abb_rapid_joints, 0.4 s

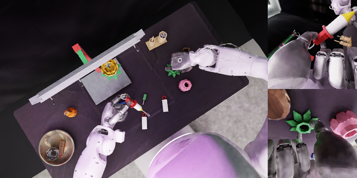R joints 93 -64 -34 89 -121 -9 19, 403 -271 20, 0 0 -100, -80 -60 -1, 36, tips -53 -72 197, -51 -120 198, -27 -77 97, -7 -80 91, 11 -88 81. L joints 77 -57 -12 106 3 1 10, 403 28 240, -9 -96 25, 57 -25 -78, 14, tips -45 83 190, -45 107 191, -27 77 97, -6 80 92, 12 87 83. Camera 379 24 1045, 6 -5 -100, -58 -81 0
T_ROB_R: MoveAbsJ [93.5,-63.8,-33.8,89.1,-121.4,-9.3,18.8], vmax, fine, tool0;
T_ROB_R: g_MoveTo 36.1;
T_ROB_R: Set_thumb [-52.9,-71.5,196.7];
T_ROB_R: Set_index [-50.8,-120.0,197.9];
T_ROB_R: Set_middle [-27.1,-77.3,96.6];
T_ROB_R: Set_ring [-6.6,-79.8,90.8];
T_ROB_R: Set_little [11.1,-87.8,80.9];
T_ROB_L: MoveAbsJ [76.9,-57.2,-11.7,106.3,2.9,1.1,9.9], vmax, fine, tool0;
T_ROB_L: g_MoveTo 14.2;
T_ROB_L: Set_thumb [-44.9,83.4,190.1];
T_ROB_L: Set_index [-45.3,106.5,191.1];
T_ROB_L: Set_middle [-27.2,77.1,97.1];
T_ROB_L: Set_ring [-6.4,80.3,92.3];
T_ROB_L: Set_little [12.0,87.4,83.2];

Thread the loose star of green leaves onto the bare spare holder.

T_ROB_R: g_MoveTo 16.7;
T_ROB_R: Set_thumb [-53.2,-71.1,196.8];
T_ROB_R: Set_middle [-27.1,-77.3,96.5];
T_ROB_L: MoveAbsJ [66.2,-53.9,-2.9,107.0,26.9,1.9,6.3], vmax, fine, tool0;
T_ROB_L: g_MoveTo 0.0;
